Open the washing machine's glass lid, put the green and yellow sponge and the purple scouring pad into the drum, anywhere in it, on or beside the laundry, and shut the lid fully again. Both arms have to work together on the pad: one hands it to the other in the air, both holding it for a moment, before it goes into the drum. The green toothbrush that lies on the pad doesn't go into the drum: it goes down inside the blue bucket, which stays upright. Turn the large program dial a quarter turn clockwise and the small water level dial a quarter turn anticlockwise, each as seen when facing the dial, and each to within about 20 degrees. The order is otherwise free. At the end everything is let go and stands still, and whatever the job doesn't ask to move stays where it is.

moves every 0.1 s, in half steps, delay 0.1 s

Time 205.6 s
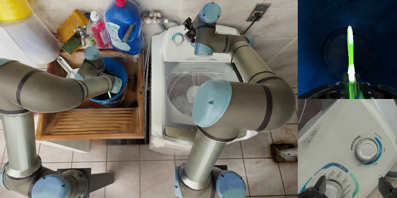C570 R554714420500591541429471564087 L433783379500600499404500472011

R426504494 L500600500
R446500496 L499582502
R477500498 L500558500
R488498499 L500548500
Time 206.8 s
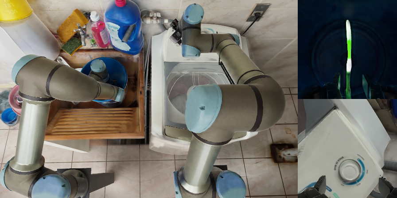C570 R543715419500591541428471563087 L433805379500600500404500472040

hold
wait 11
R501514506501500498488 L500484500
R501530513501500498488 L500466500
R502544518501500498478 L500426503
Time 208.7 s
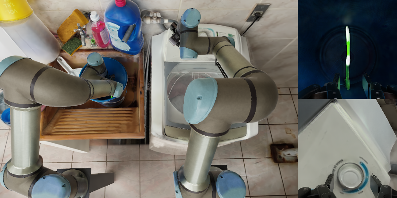C570 R543724423500591541428472563064 L433782379500600500404500472041

R502524511 L500360503
R503514507 L500360503
R502506504 L500358503
L500362503
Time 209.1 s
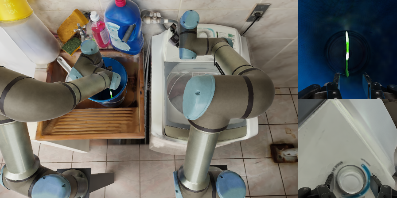C570 R543727424500591541428472563064 L433760378500600499404499472041

L500366503
L500386503
L500402503
L500434503
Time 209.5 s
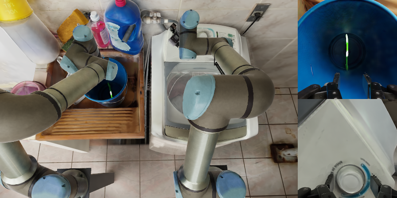C570 R543727424500591541428471563064 L433738378500600499404499472041

L501452506
R500500500500500500475 L500478503
R500500500500500500475 L500488503
R500500500500500500476 L499496502
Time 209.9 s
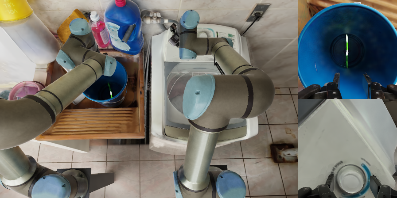C570 R544727424500591541428472563054 L433730378500600500404500472041

R500500500500500500493
R502494494
R502498497
R500500500 L500500500
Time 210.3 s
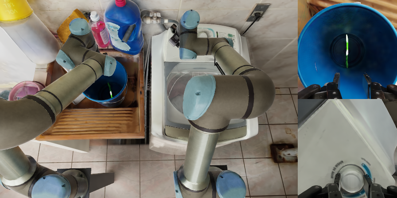C570 R544726424500591541428471563040 L433730379500600500404500472041

R500500500
hold
hold
hold
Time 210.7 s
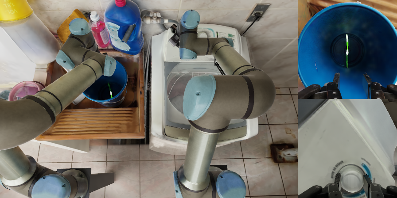C570 R544726424500591541428471563040 L433730379500600500404500472041

R500500500502488494500
R500500500501474488500
R500500500499454480500
R500500500500500500500
R500500500500500500500
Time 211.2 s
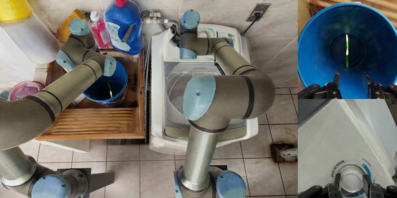C570 R544726424500591541417477551040 L433730379500600500404500472041

R500498497500524510500
R505496506499526512500
R505496506499526512500
R505496506
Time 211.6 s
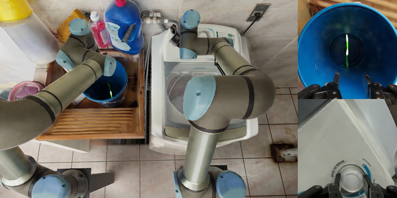C570 R544726424500591540424473559040 L433730378500600500404500472041

R505496506
R506498509
hold
R502502504
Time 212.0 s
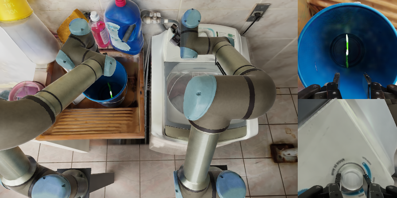C570 R544726424500591541424473559039 L433730378500600500404500472041

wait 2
R500496503
R501494506
R502490504
R500490500
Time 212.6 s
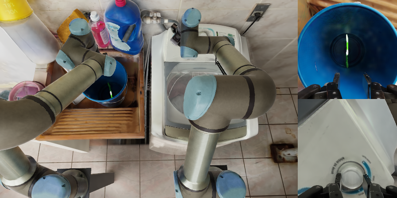C570 R545725424500592540424474559039 L433730378500600500404500472041

R498490499
R500494500
R500496500
hold
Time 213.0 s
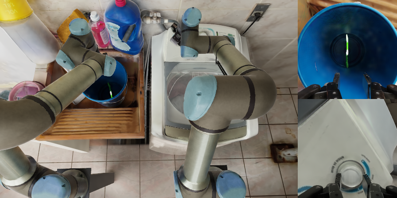C570 R545724424500591541424473559039 L433730378500600500404500472041

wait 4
R496502495
R492506490
R493508493
R494506498
R499506502
R497508500
